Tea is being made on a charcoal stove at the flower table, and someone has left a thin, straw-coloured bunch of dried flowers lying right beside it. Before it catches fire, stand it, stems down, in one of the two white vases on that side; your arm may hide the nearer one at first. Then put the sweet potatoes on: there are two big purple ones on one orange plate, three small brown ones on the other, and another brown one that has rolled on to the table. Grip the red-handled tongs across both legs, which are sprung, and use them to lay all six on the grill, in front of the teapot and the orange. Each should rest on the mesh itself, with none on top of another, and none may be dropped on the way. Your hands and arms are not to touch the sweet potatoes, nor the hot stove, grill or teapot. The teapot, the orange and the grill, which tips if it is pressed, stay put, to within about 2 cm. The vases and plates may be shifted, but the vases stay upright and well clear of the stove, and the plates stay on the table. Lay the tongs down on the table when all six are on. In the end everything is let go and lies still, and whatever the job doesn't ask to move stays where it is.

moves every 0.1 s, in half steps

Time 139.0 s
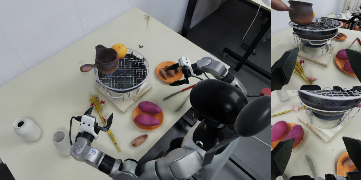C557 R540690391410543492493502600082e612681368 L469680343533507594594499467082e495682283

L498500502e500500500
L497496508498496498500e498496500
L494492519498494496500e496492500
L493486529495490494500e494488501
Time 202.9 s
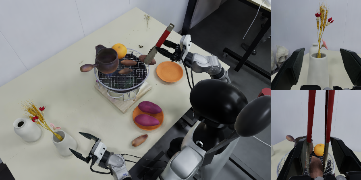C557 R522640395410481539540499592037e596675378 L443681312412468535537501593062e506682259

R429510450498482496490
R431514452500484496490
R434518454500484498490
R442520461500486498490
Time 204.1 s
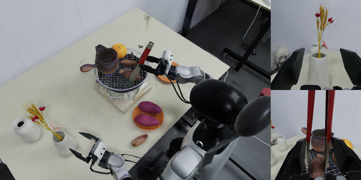C557 R505652384405483525526501597043e585682376 L443681312412468535537501593062e506682259

R499498494
R500500496
R499502494
R499502494
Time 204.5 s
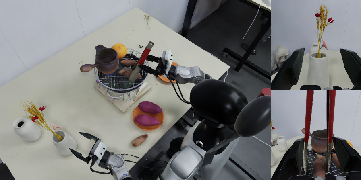C557 R505652383405483525526500597046e585682376 L443681312412468535537501593062e506682259

R505478493
R509456493
R516438495
R518438496
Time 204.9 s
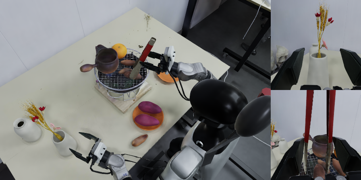C557 R506644382405481524525499597046e584678378 L443681312412468535537501593062e506682259

R514466481498490496500
R511492465496480496500
R511512443498468496500
R513516424500460498500
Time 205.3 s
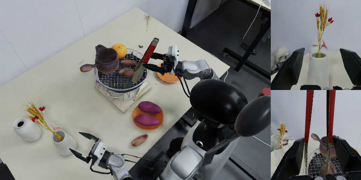C557 R508641377403483515515500599046e584676379 L443681312412468535537501593062e506682259

R511510449500472500500
R511516449500472500500
R513528445498468500500
R513528449498472500500
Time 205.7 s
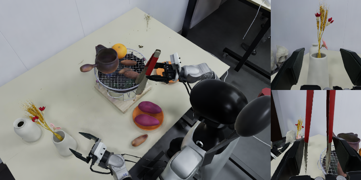C557 R510647365401485492492501600046e588680377 L443681312412468535537501593062e506682259

R514532453500474502500
R514542451502474502500
R513556447500472502500
R509536461502480502500
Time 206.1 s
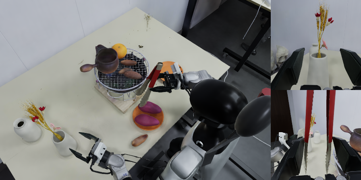C557 R512654357404484478478501598046e591686374 L443681312412468535537501593062e506682259

R509538463502482502500
R510550459502478500500
R514568451500474498500
R509544463502482500500
